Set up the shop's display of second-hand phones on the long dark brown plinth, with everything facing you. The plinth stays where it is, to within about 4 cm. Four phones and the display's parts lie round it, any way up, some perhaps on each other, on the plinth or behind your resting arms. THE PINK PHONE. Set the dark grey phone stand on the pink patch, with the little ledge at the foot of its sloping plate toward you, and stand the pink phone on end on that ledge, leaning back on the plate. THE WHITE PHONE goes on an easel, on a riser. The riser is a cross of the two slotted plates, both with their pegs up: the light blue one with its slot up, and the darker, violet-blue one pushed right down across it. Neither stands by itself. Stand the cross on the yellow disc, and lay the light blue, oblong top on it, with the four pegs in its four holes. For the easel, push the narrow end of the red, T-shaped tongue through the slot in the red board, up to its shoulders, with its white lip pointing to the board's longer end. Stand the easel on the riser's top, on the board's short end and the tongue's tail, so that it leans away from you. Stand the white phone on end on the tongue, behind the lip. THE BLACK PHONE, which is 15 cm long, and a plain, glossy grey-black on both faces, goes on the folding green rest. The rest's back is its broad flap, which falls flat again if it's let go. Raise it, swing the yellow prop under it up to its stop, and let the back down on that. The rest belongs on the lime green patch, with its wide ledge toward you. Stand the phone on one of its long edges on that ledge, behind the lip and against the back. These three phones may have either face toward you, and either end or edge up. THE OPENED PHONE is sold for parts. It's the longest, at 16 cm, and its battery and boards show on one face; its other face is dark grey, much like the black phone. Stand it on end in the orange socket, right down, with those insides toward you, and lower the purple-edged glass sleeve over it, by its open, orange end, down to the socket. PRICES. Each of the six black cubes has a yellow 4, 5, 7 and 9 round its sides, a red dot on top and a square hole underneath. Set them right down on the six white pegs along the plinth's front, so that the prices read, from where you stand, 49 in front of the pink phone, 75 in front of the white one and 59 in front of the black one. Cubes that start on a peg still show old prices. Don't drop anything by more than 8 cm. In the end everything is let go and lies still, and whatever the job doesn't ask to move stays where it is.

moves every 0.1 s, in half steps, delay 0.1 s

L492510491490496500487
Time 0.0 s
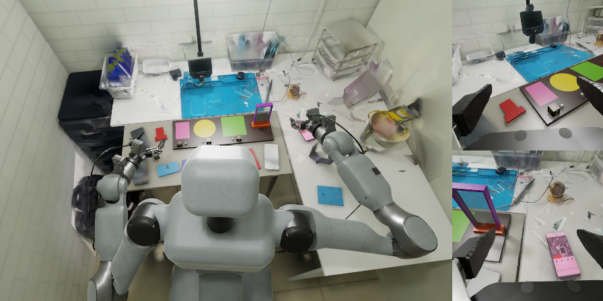C560 R587739432484556582598497521101e636700286 L425741410535524591593499464101e402754255

L485522485482492502487
L476532472470486504491e449446480
L468546462458480504500e379362467
L466556452453480510500
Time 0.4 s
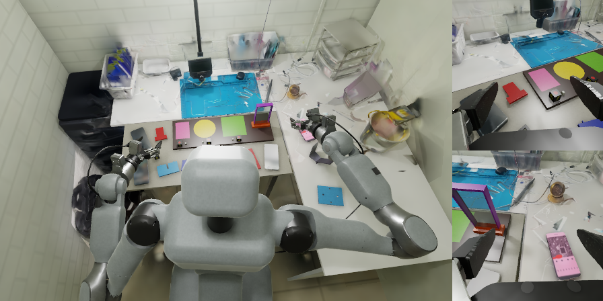C560 R587739432484556582598497521101e636700286 L421746406527540588596493474088e396746254

L467568448447480511500
L463564448447480509500e392316542
L461562449449482508500e417340564
L457560452449480510500
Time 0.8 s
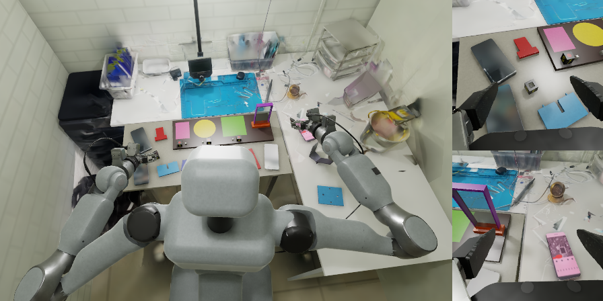C560 R587739432484556582598497521101e636700286 L413759396512571570599490493088e371711258

L454558454449478510500
L457554458453480508500
L455552460455480507500
L463540471464484505500
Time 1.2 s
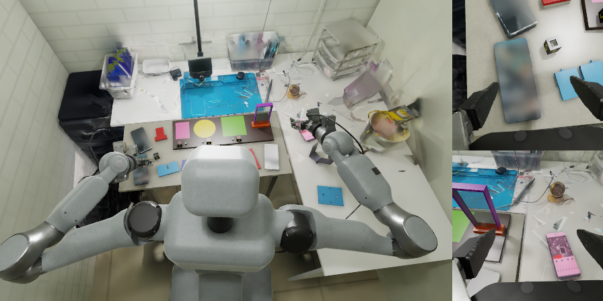C560 R587739432484556582598497521101e636700286 L405771385499592540599495512088e361693274

L474528483476488503500
L486514491488494502500
L494504499
hold
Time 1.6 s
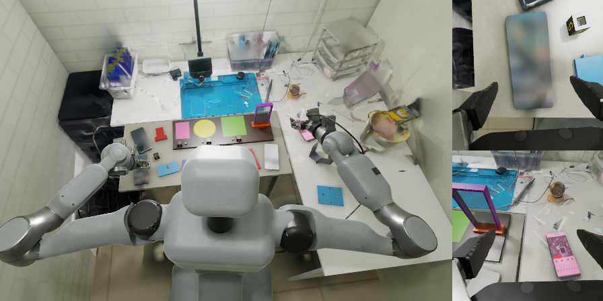C560 R587739432484556582598497521101e636700286 L401776382495596526598500519088e359691284

hold
L497520505
L496536509
L499540504
L498532502
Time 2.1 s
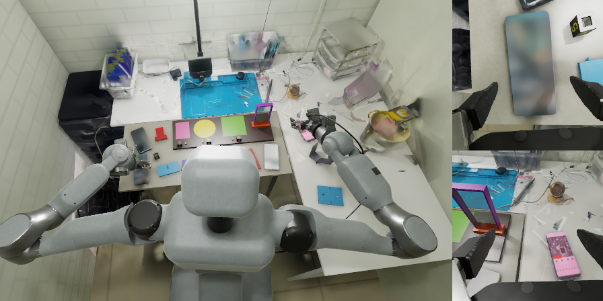C560 R587739432484556582598497521101e636700286 L401780384495596526598500519088e358690285

L498524502
L498520502
L498518502
L498516502
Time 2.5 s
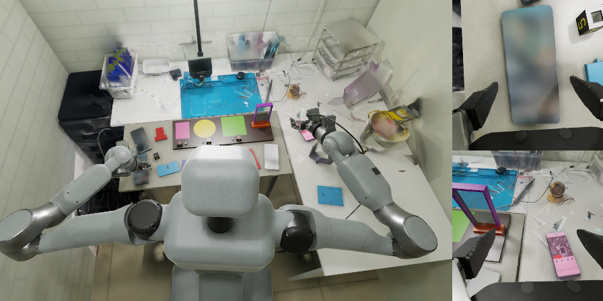C560 R587739432484556582598497521101e636700286 L401784384495596526598500519088e358690288

L498516502
L499516504
L498514502e499510504
L500508500e500510500
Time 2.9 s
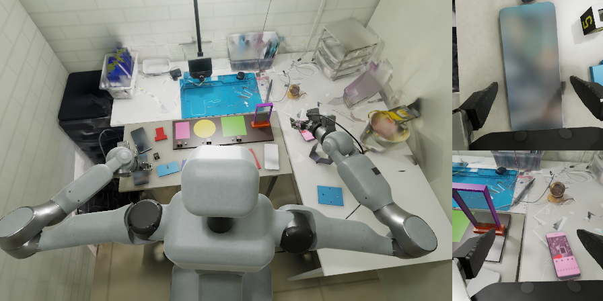C560 R587739432484556582598497521101e636700286 L401787385495596526598500519088e358690289

hold
hold
hold
hold
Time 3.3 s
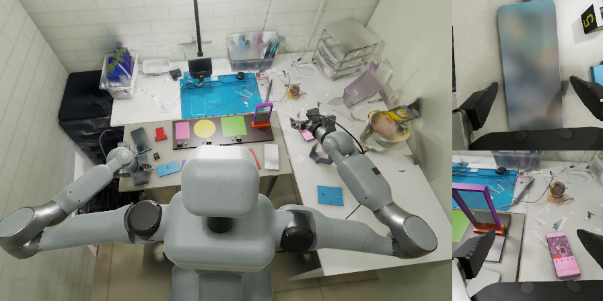C560 R587739432484556582598497521101e636700286 L401788385495597526598500519088e358692289

R500500500500500500485 L498500500500500500460
R500500500500500500485 L498500500500500500460
R500500500500500500489 L498500500500500500460
L497502496498500500460
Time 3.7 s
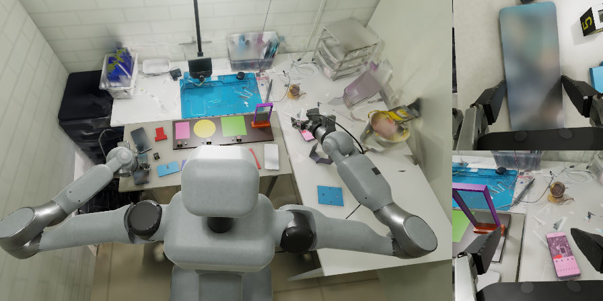C560 R587739432484556582598497521088e636700286 L401787386495596526598499519070e358692289

L497502496498500500460
L497502496498500500460
hold
R482504491499492506500 L500482498
R466506482500484512500 L500460498
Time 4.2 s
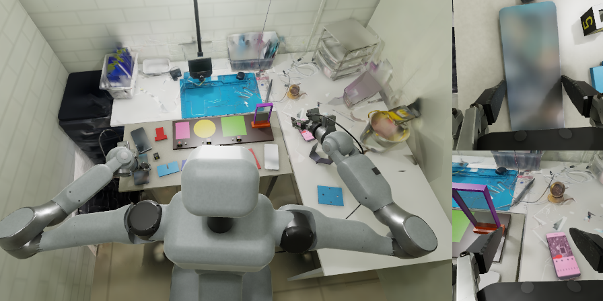C560 R586739432483556581598498522086e635701285 L400787385495597525598500519070e358692288

R447512472500472520500 L522440508514502489490
R427518464499462527500 L545434511524506479490
R423520461498460529500e501488496 L580450510531514471490
R417526456496458531500e507460515 L608464517538520466490
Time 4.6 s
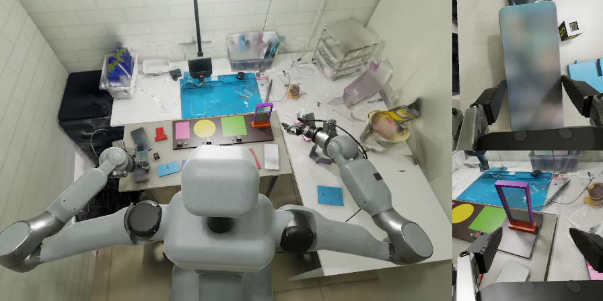C560 R571740425455550574588514545086e635704283 L406777386506594535598488516070e360693279

R419528455496456531500 L625474511535526462490
R421534453496456529500 L629472511532532465490e507484476
R421536455495458527500 L628472515530536467490e496480511
R419540451495456527500 L627478511527540470490
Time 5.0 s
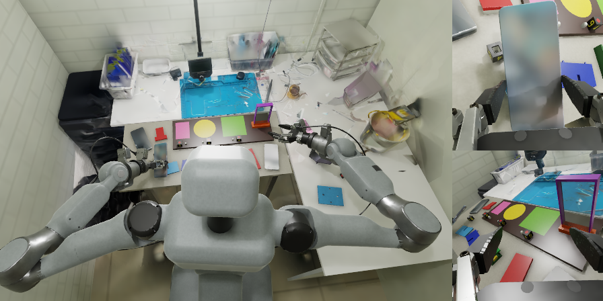C560 R551742415422534553562532571086e636690294 L431771390537576553592463489070e363693270

R423544452495456526500 L623480514525542470490
R426544456495458526500 L622478518523542473490
R443532469496470519500 L618478519521542473490
R457526478497478513500 L618476519521546471490
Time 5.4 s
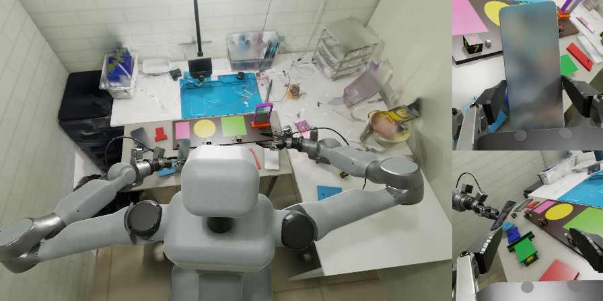C560 R535747406405516525530543585086e630677322 L457766392567555549574450455070e359692285

R480512490499490506500 L615478522519546474490
R496506499 L613480524519546474490
L615480522517546474490
L613484522515546474490
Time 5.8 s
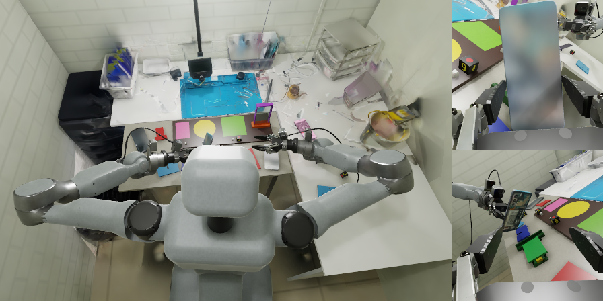C560 R531749404402513518522545587086e628679330 L482761396590533528542446427070e360692317

L615480525515546472490e579506686
L616480529513546473490e602512679
L612482528513544475490
L610480531511542473490
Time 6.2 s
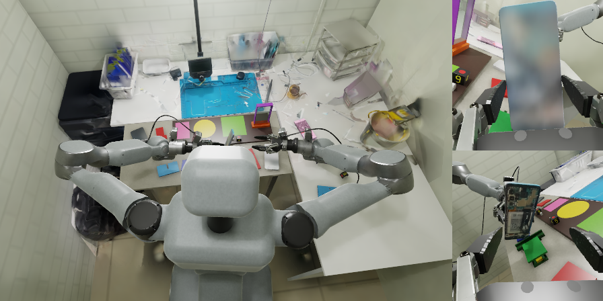C560 R531749404402513518522545587086e628679330 L506756399599512496503449414070e376695353

L585484526508532480490
L562488526507520484490e590516570
L530490516504508491490e550500537
L511500504
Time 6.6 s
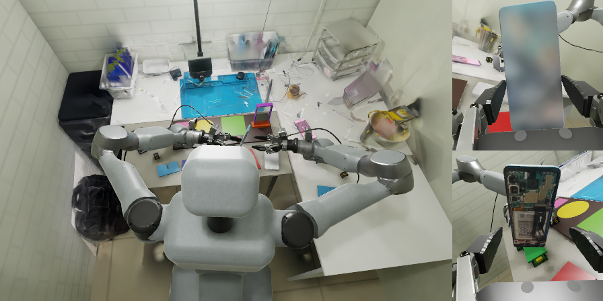C560 R531749404402513518522545587086e628679330 L522753403597499476479454414070e395702371

L498494502
L500492502
L502492502
L502492502
L502492500
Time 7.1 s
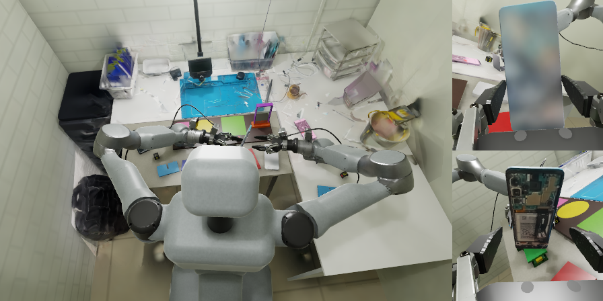C560 R531749404402513518522545587086e628679330 L523754403597499476478455413070e396701372

L502494500
hold
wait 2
R480502504
R466504505498500500500
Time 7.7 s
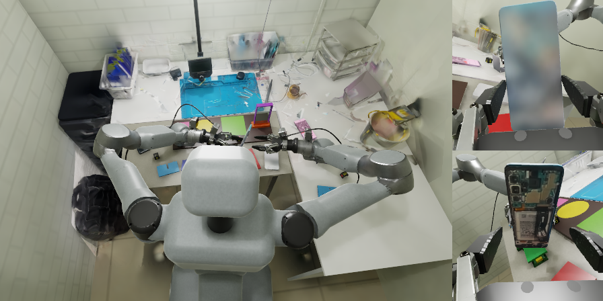C560 R530749404403513519522545587086e627679330 L523753403597499476478455413070e396701372

R461502500
R471504498
R475502499
R478502500
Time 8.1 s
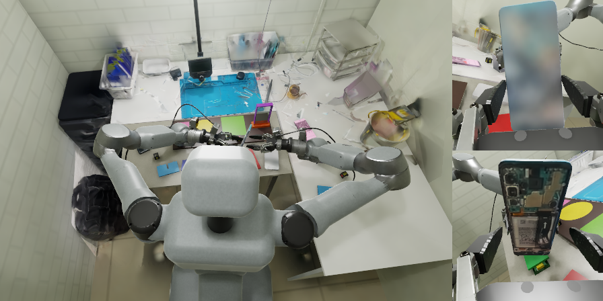C560 R524750405403513518522545586086e626679333 L523753403597499476478455413070e396701372

R480502502
R484504501
R484504499
R484502499
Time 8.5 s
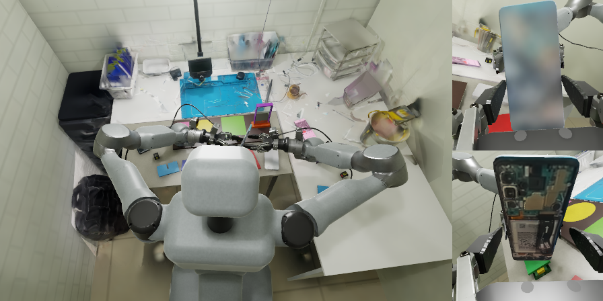C560 R521750405403513518522545586086e625679335 L523753403597499476478455413070e396701372

R485502499
R492502500
hold
hold
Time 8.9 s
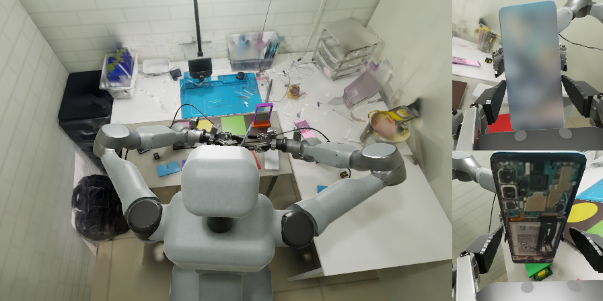C560 R519751406403513518522545586086e624679337 L523753403597499476478455413070e396701372

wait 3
R500500498500502498500
R500498498498504498500
R501498496
hold
hold
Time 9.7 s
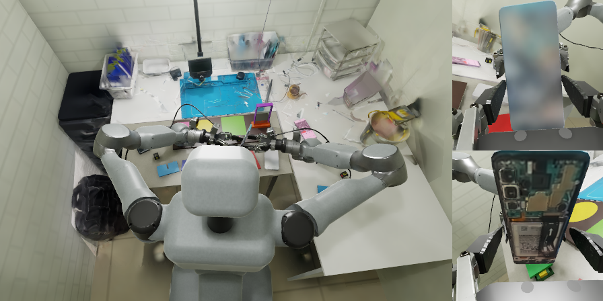C560 R519751405403513519523546586086e625679336 L523753403597499476478455413070e396701372

hold
R502500500500502498460
R502500500500502498460
R500500500500500500460
R500502500500500500460
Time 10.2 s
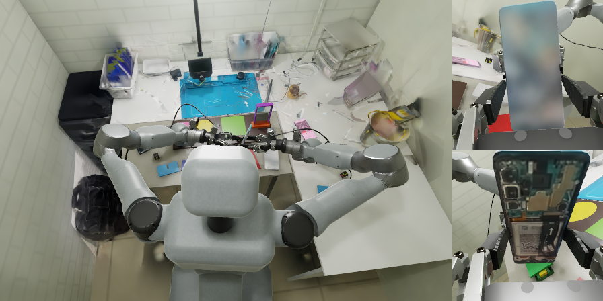C560 R519750405403514520524546585069e625678335 L523753403597499476478455413070e396701372

R500502500500500500460
R500500500500500500460
hold
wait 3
L500502500500502500514
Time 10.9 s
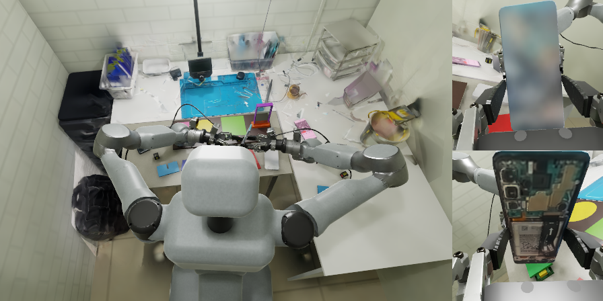C560 R519750405403514520524546585069e625678335 L523753403597499476478455413070e396701372

L500502500500502500514
L500502500500500500512
L498504502
L498504502
